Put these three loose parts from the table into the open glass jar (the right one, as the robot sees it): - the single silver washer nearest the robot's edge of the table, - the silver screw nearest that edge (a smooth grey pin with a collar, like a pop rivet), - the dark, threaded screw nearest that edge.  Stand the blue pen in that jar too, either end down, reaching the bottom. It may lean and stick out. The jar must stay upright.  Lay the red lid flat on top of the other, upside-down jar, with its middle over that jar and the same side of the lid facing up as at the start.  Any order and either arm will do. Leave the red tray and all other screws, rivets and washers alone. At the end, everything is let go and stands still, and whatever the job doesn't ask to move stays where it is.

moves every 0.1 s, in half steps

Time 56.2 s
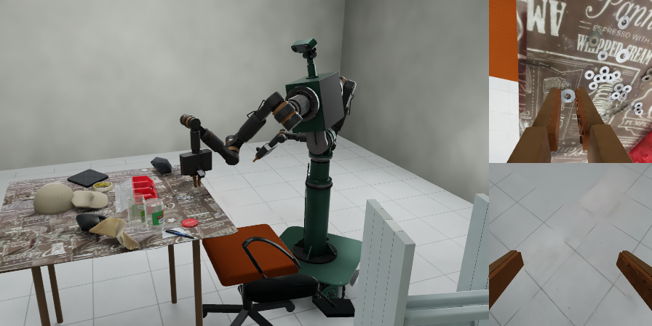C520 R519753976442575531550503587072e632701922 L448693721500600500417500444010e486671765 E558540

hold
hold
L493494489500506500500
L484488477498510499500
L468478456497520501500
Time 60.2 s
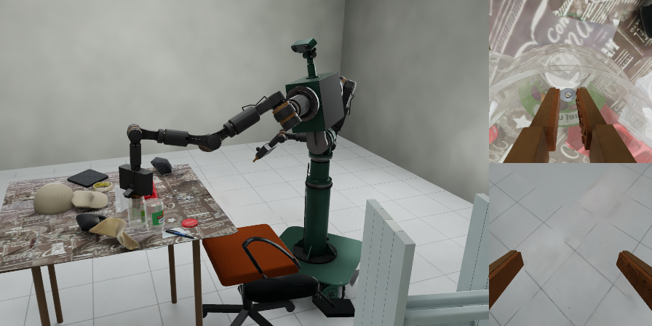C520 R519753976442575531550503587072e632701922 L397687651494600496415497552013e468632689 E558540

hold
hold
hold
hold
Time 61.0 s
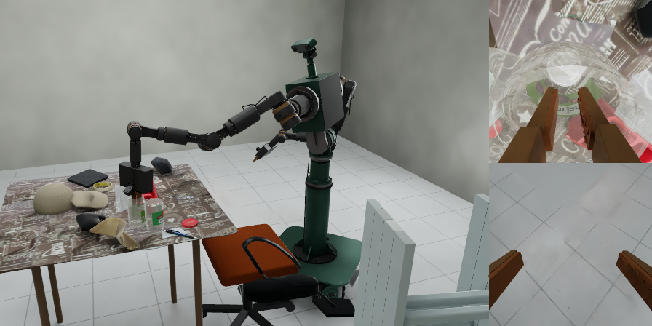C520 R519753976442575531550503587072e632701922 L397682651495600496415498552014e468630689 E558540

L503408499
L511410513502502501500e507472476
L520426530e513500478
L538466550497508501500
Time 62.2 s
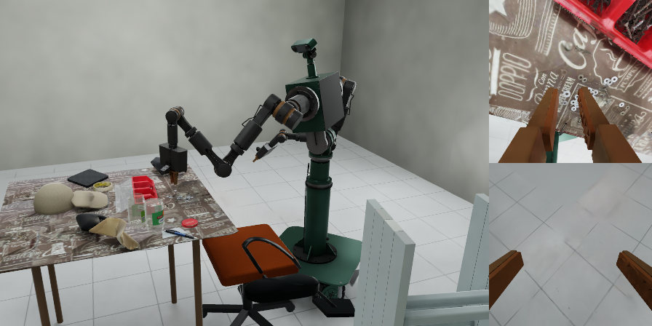C520 R519753976442575531550503587072e632701922 L429681699498600498430499571014e480668705 E558540

L565550603501516498500
L567552604502516497500
L565554603502516497500
L554558582501512498500
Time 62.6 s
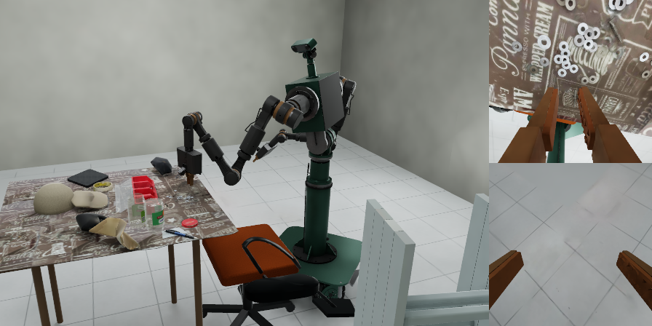C520 R519753976442575531550503587072e632701922 L442692720499600499438500578014e489681717 E558540

L543562565501510498500
L525552533
L510542511
L503522502e515506486
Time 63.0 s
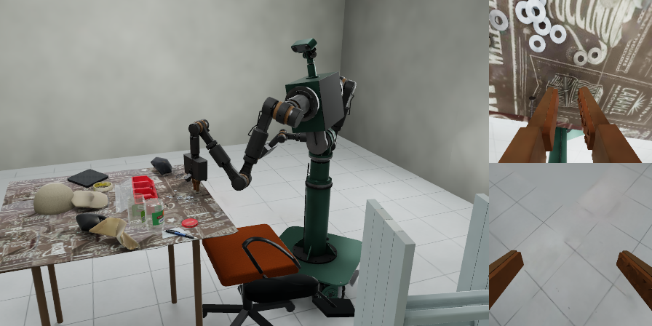C520 R519753976442575531550503587072e632701922 L447701727500600500441500580014e497688720 E558540

L503504499e503500488
hold
hold
hold
L501506498498494499500
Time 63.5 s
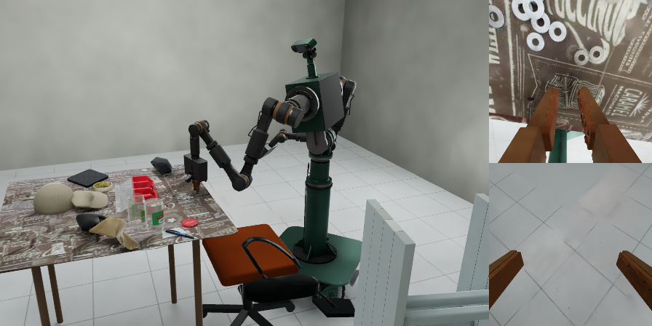C520 R519753976442575531550503587072e632701922 L447702727500600499440501580014e497688719 E558540

L502512497498490499500
L503514499
L503512499
L501510498
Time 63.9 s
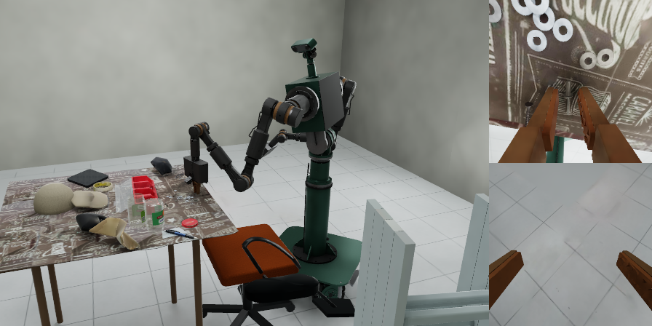C520 R519753976442575531550503587072e632701922 L447704726500600499437501578014e499689719 E558540

L500508500
hold
hold
hold
hold
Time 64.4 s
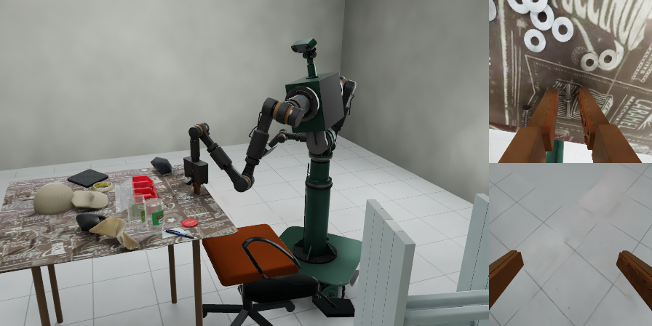C520 R519753976442575531550503587072e632701922 L447705726500600499437501578014e499689719 E558540

L500500500500500500486
L500500500500500500486
L500500500500500500494
hold
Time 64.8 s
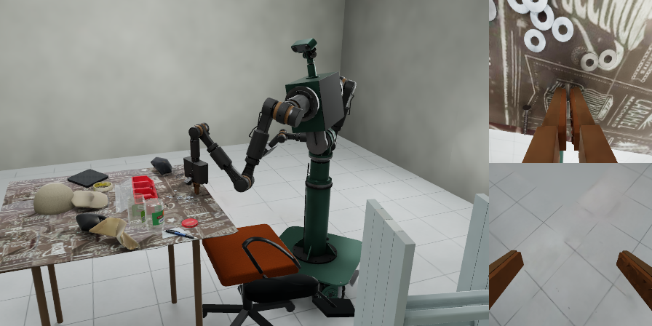C520 R519753976442575531550503587072e632701922 L447705726500600499437501578002e499689719 E558540

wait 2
L499480497
L498458496
L487444486
L478438474
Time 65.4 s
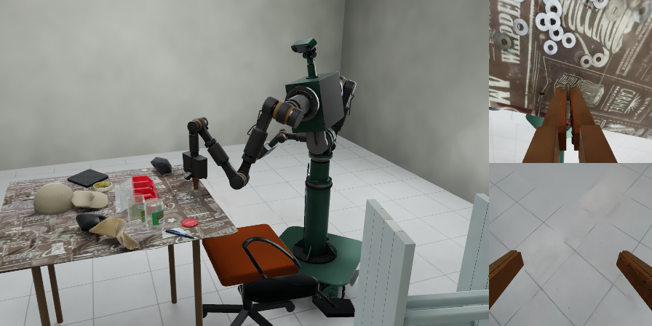C520 R519753976442575531550503587072e632701922 L446697724501600498437502578002e494686719 E558540

L485462482
L495490497
hold
hold
L493494489
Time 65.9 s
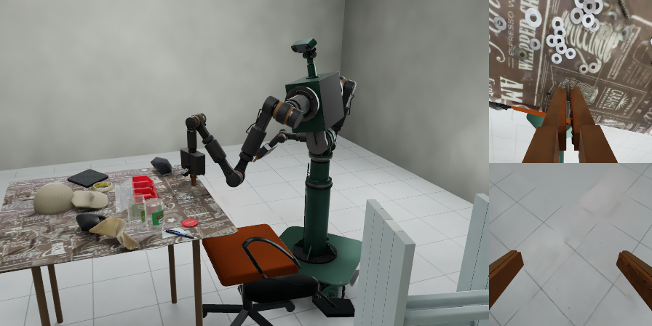C520 R519753976442575531550503587072e632701922 L444693722500600498437501578002e490682718 E558540

L484488477
L469478454
L458468436499500502499
L448458419
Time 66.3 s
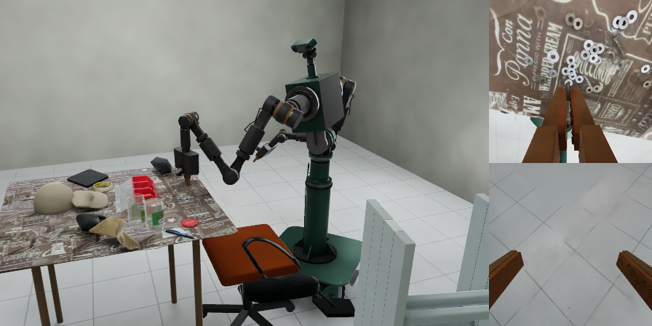C520 R519753976442575531550503587072e632701922 L437688711500600498438502578002e485676711 E558540

L441454410498500503499
L440450405
L440450405
L438450404498498503499
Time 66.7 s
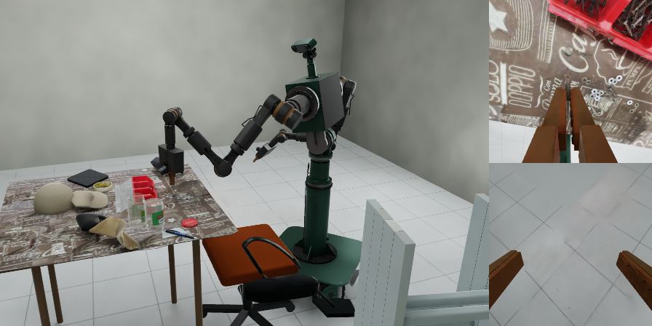C520 R519753976442575531550503587072e632701922 L424678691499600497438501578002e479662697 E558540

L440452405
L441450403
L441452406499498502499
L437466401
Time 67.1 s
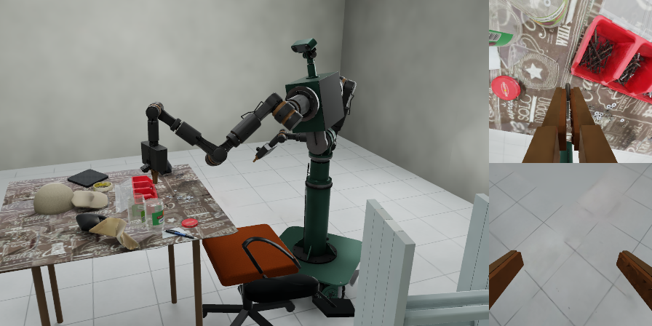C520 R519753976442575531550503587072e632701922 L410670671497600497437500578002e474643687 E558540

L436482403498500503499
L448496414
L458506429
L470506452
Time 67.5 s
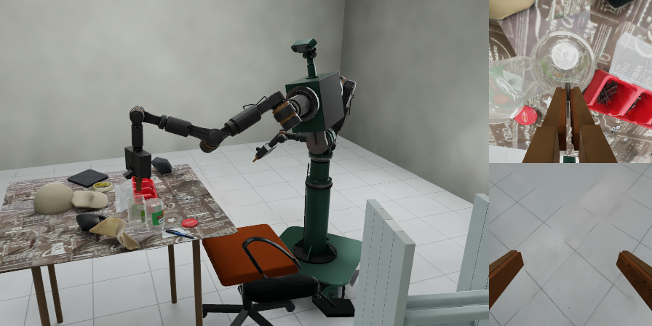C520 R519753976442575531550503587072e632701922 L399670654496600496437501578002e470626683 E558540

L480502470501498503499
L489502487e501478494
Le504492493
hold
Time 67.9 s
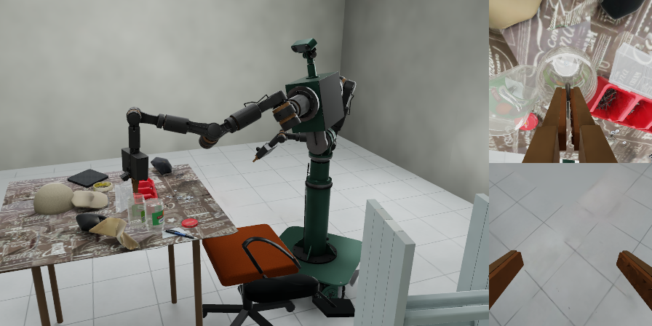C520 R519753976442575531550503587072e632701922 L397670651494600497437499578002e470621682 E558540

hold
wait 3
L498516499
L497530498
L497550498
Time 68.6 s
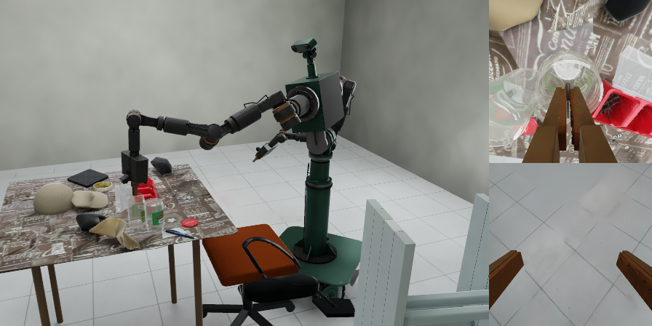C520 R519753976442575531550503587072e632701922 L397674650494600496437499577002e470622682 E558540

L497566498
L500558500
L500542500e508520493
L498528499e507512492
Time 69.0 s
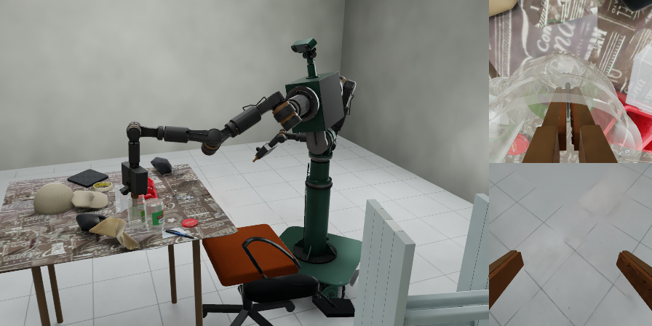C520 R519753976442575531550503587072e632701922 L396685651494600497437498578002e471627683 E558540

L502520497
L501510498
hold
hold
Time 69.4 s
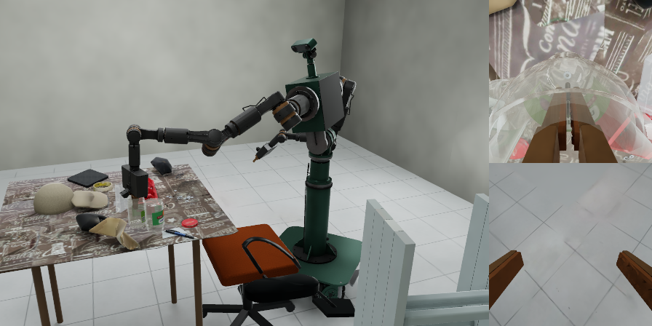C520 R519753976442575531550503587072e632701922 L396687650494600496437499578002e471627682 E558540

hold
hold
L500500500497500501514
L500500500497500501511
L500500500500500500505
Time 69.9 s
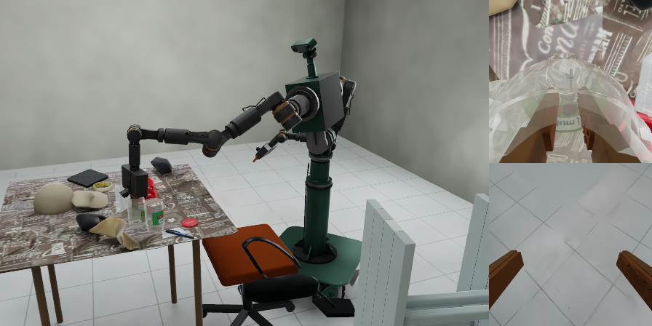C520 R519753976442575531550503587072e632701922 L396687650494600496437500578014e471628682 E558540

hold
hold
hold
hold
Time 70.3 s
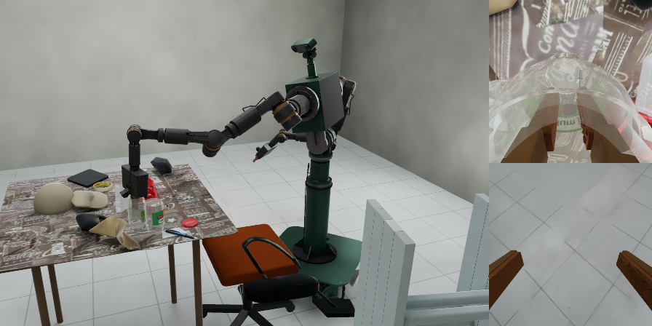C520 R519753976442575531550503587072e632701922 L396687650494600496437499578013e471628682 E558540

hold
hold
L502484501
L502470501
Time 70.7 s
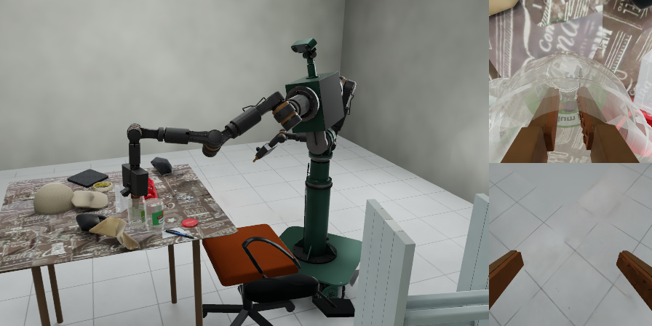C520 R519753976442575531550503587072e632701922 L396685651494600496437500578013e471627682 E558540

L504440500
L503416502
L512412512
L521420524
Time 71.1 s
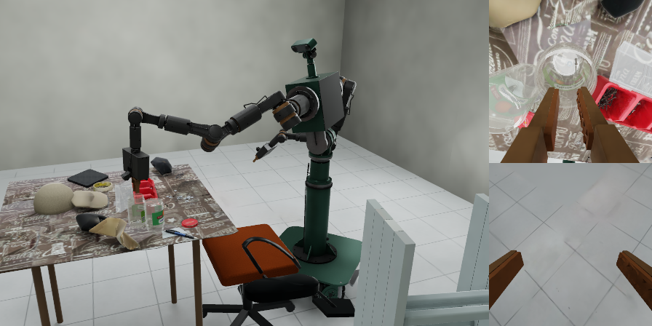C520 R519753976442575531550503587072e632701922 L398668653494600495437500578013e472624680 E558540

L538460543500504500500
L553492561501508498500e535564476
L567524572498510496500e539588485
L574536583499510497500
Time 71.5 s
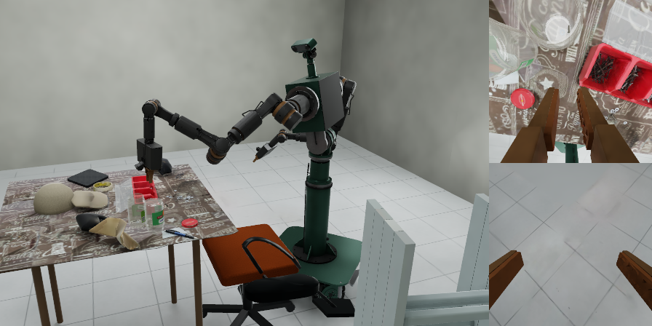C520 R519753976442575531550503587072e632701922 L408665664494600496440500580013e477634677 E558540

L578548589500510496500
L573548589500510496500
L576548588502510497500
L574546587501510498500
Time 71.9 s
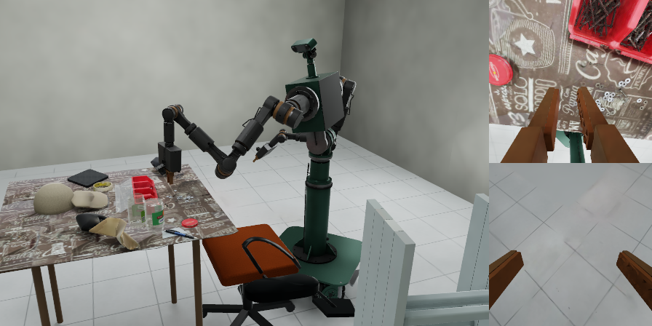C520 R519753976442575531550503587072e632701922 L427675686497600497447501585013e485657683 E558540

L573548589501512498500
L575548590502512497500
L574546587502510497500
L575546590501510498500
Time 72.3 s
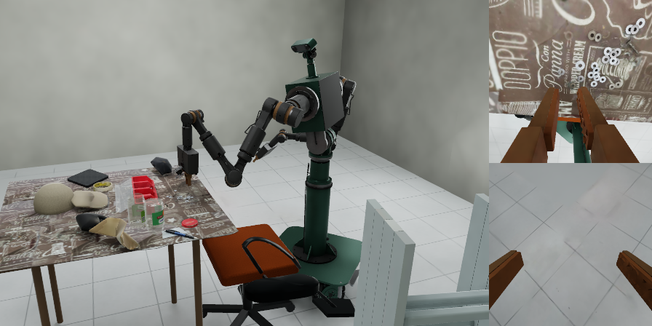C520 R519753976442575531550503587072e632701922 L443685705498600498454501589013e491672693 E558540

L572546591501510498500
L574546587502510497500
L557552568501508498500
L542558550e550534501
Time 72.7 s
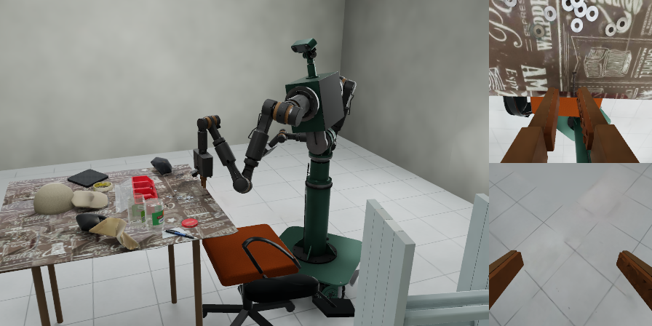C520 R519753976442575531550503587072e632701922 L456695721499600499459501591013e499683701 E558540

L526548527e540518484
L512538507
L503518499
L503504499
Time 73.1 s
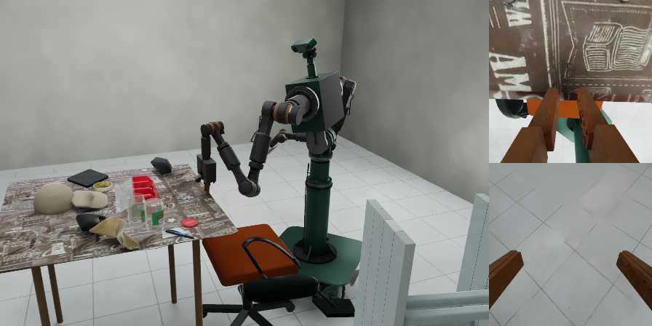C520 R519753976442575531550503587072e632701922 L459701724499600499459501591013e505686699 E558540

L501500498
hold
L498508499501502498500
L496516500
L498516499
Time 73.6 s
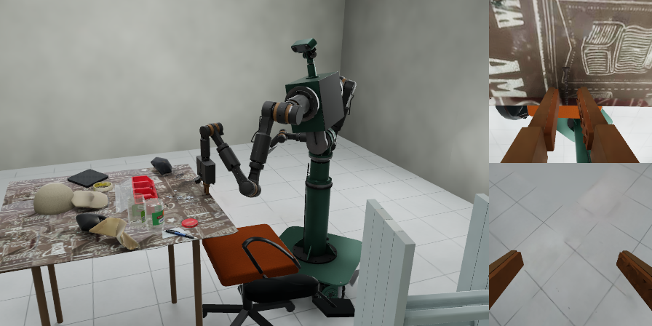C520 R519753976442575531550503587072e632701922 L458703724500600499460501592013e506686698 E558540

L501514498
L501510498
L501506498
hold
